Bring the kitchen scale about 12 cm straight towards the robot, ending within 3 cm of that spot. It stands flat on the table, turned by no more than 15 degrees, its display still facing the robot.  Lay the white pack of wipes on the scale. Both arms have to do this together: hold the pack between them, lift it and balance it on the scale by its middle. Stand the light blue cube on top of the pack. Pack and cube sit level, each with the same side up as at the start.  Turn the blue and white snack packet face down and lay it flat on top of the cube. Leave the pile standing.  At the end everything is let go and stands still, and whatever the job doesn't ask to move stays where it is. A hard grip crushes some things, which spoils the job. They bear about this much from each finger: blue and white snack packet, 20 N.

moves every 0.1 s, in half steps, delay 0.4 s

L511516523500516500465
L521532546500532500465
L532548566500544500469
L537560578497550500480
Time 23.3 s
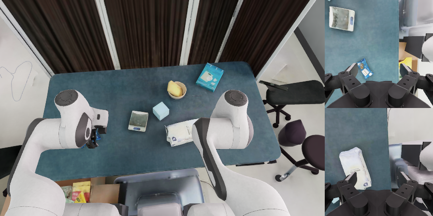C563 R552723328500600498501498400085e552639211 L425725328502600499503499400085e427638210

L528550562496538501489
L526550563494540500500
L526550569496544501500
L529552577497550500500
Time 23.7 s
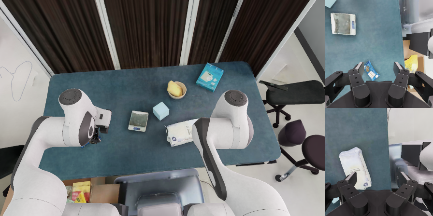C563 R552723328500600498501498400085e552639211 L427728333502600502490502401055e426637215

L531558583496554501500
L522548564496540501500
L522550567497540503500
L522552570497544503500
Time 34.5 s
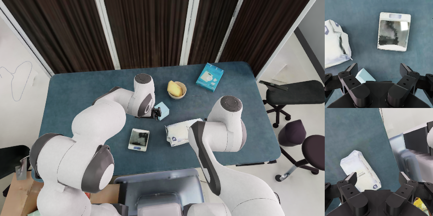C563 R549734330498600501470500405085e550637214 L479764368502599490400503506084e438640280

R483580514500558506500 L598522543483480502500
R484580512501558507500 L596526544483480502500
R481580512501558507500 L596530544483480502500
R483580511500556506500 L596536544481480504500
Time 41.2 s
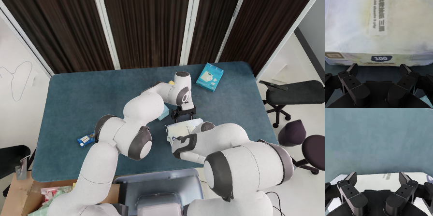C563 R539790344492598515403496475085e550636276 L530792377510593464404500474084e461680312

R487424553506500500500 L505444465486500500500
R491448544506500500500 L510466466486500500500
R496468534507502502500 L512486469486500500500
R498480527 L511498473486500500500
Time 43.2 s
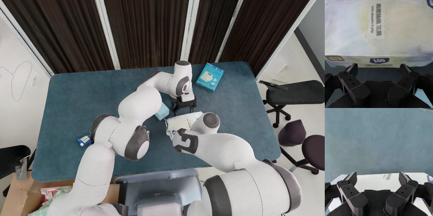C563 R538776348491598516403496475085e547632261 L528776380509592463403499474084e459675310

R496490523 L510502485494500497500
R496490523 L510502485494500497500
R496490523 L510502485494500497500
R496490523 L510502485494500497500
R476470530 L495494469494500497500
R453452538 L480484453494500497500
R448448541 L478482447494500497500
R427440533504496502500 L459468442494496497500
R414434528506494500500 L448458439496494496500
R404438524506486500500 L437460433496486496500
R400444519506480500500 L430464428496478496500
R403456517504470502500 L428474423496470493500
R405466515504466502500 L426482421496462493500
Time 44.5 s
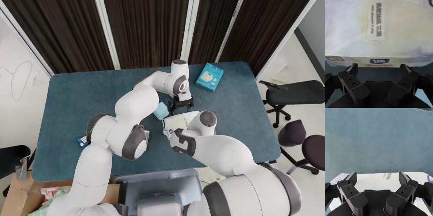C563 R533772348491598515404495473085e546632257 L523774379509592462404498473084e456671309

R406476517501460501500 L426488421497456494500
R407480518501456501500 L426492421497452494500
R406482519500454503500 L429492421499452496500
R403486519501452504500 L430492423499450496500
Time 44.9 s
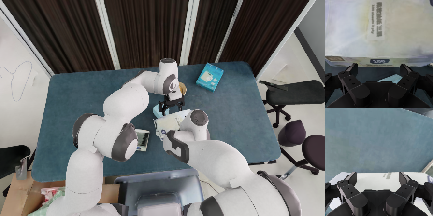C563 R523767346490598516407496464085e544631252 L510770377512592463406498465084e449662305

R400488519501452504500 L430492425500450497500
R395492519500452506500 L432490427502450496500
R392496519497452506500 L433490428503450497500
R389498516497452506500 L434490430503450497500
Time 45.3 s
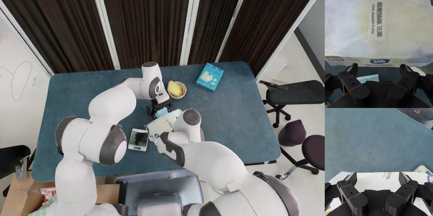C563 R514766345489598514415498447085e544631251 L495769372520591465415498447084e442652298

R386500516497452506500 L437488433503450497500
R385500515497452506500 L439488434503450497500
R382502514496452507500 L440488436503450497500
R379504512494452505500 L443490439503450497500
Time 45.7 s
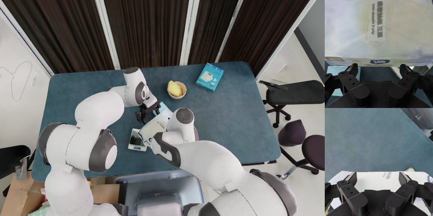C563 R505765344486598512429499430085e543631252 L482769367527591470428498430084e436645290

R379512512494454505500 L447496440503450497500
R379520509496454504500 L450502443503452497500
R388542506496460504500 L462522451504458499500
R398556505494466503500 L477536458504466499500
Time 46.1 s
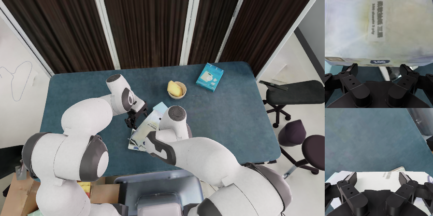C563 R496764344484598509445499416085e542632256 L468769361533591476445498417084e432640283

R413554507496476504500 L498534469504476499500
R428558507497484506500 L511534479504484499500
R436556508497490506500 L519532488504490496500
R443554507498492504500 L524532494504494496500
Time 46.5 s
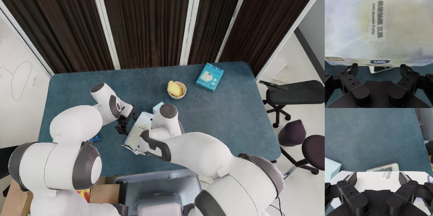C563 R487766344483598505462498408085e541633261 L456772356537591483462498408084e429637277

R446552507498494504500 L524530494503496494500
R446546507498496504500 L524526497503496494500
R447538505498496504500 L526516498504496496500
R454528507 L520506498504496496500
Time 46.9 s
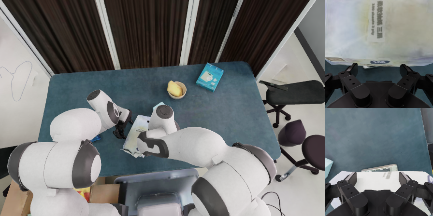C563 R484773344482598503468497405085e540635269 L452778353537592486469498405084e429638278

R462522509 L516496499504498496500
R467518509 L510490499504498496500
R473518509 L504488499504498496500
R473518509 L504488499504498496500
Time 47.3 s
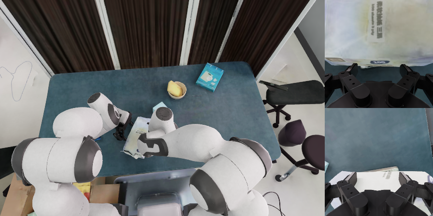C563 R483777344482598502469497405085e539636273 L452782353537592486469498405084e429639281

R474518508 L507488499504498496500
R474518508 L509488497504498496500
R474518508 L509488497
R474516508 L509488497
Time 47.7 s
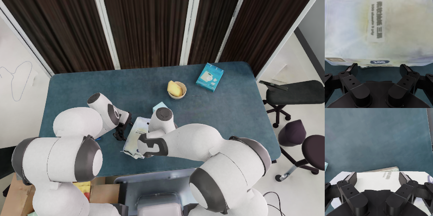C563 R483778344482598502469497405085e539637274 L451783353537592486469498405084e429639281

R474516508 L509488497
R474516508 L509488497
R474516508 L509488497
R474516508 L509488497
R474516508 L507488499
R474516508 L507488499
R474516508 L509488497
R476516506 L509490497
R477514505 L510490496
R477514505 L510490496
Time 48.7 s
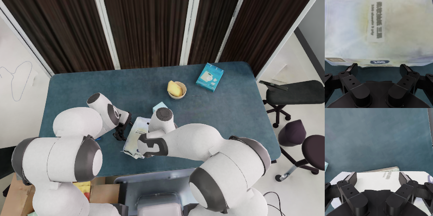C563 R483778344482598503469497405085e539637274 L451783353537592486470498405084e429639281

R477512505 L510490496
R477512505 L510490496
R477510505 L510490496
R477510505 L510490496
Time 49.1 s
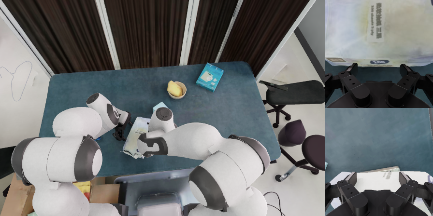C563 R483779344482598502469496405085e539637275 L451782353538592486470498405084e429639281

R477510505 L510490496
R477510505 L510490496
R477510505 L510490496
R477510505 L510490496
R477510505 L510490496
R477520505 L510498496
R479530504 L511508495
R477538502 L510516493
R477544502 L510524493
R476546501 L509524492
R476546501 L509518495
R474536502 L496512501
R476526503 L484506509
R487516498 L470500515
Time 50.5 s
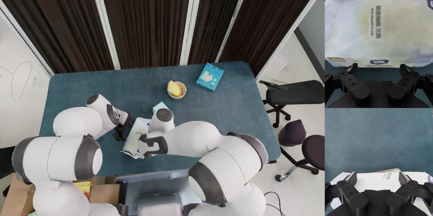C563 R483782344481598502469496405085e539638278 L451784353539591487470499405084e429640282

R502512490 L454494518
R516508485 L440472518503496503500
R529504481 L423452517503492506500
R535502476 L417442514503490509500
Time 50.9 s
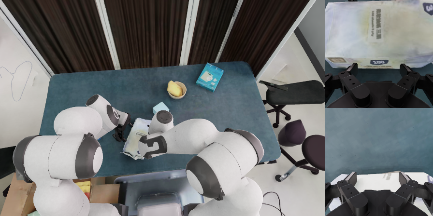C563 R482786344481598502469496405085e538640281 L450785353539591486470499405084e428640283

R541474473 L406452505502480514500
R543444470 L398468497502472520500
R541428467 L401486488501470521500
R545414472496490496500 L399500480502468523500
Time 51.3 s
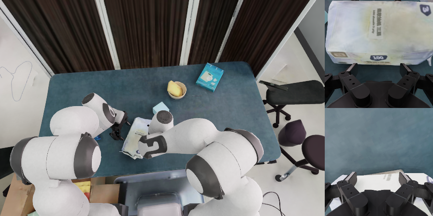C563 R482786345480598503469497405085e538640281 L446782354540591487472498404084e427639282

R546408476496484493500 L396508480502464526500
R547416480495482491500 L402510483503466524500
R544442500495472489500 L393510482503464527500
R539468521495464489500 L387510482505462528500
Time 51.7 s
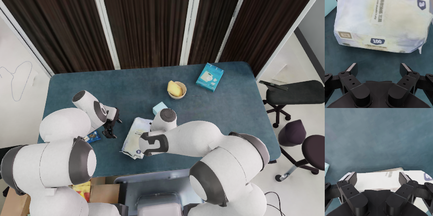C563 R484779346478597505468497405085e540637276 L435777355536593490483496402084e425637277

R533492524495466489500 L400506484505468526500
R533512538493462487500 L399506482505466526500
R531526548493458487500 L393506482505462528500
R526532539492462488500 L407504486505468526500
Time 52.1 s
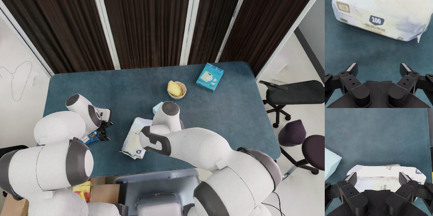C563 R487766348480598505477500403085e541634265 L424779352529595493500493400084e424637275

R522536547491460487500 L402506483505466526500
R522536553491458487500 L396506482505464526500
R523532545491462487500 L409504484506468524500
R522532550492460488500 L403506484506466524500
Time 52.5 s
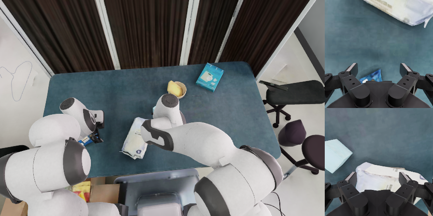C563 R489764355483598505493504400085e542634268 L412781350520598496517492402084e422636274

R525532556492458486500 L399508482505464526500
R524530546492462488500 L411506487505470523500
R524532555492460486500 L434506494505480517500
R525534562492454486500 L458504499507488513500
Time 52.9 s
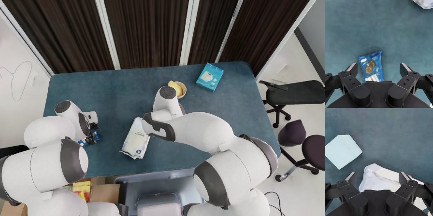C563 R490766364486599504510505401085e543637276 L400783347511599497534493406084e421636274

R526534566493452484500 L473506503507494510500
R525534565493454484500 L477506505507498510500
R525532556493460487500 L479506504507498507500
R521528535492470488500 L479504504507500507500
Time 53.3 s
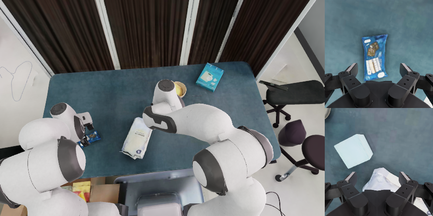C563 R491767373489599503528506404085e543641284 L391783345504600497546495412084e419636274

R522526526492474488500 L480504502505500506500
R522524521492476488500 L484502501
R522522518493478487500 L491500503
R524520516493480487500
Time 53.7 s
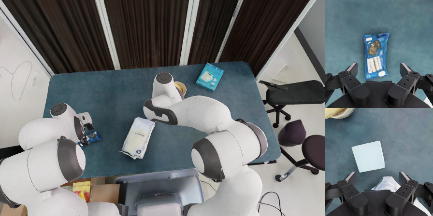C563 R492769383493600503546506411085e543645292 L390783345502600498548497412084e419636274

R524520514492482488500
R522520512492482488500
R522520512493482490500
R522520509493484490500
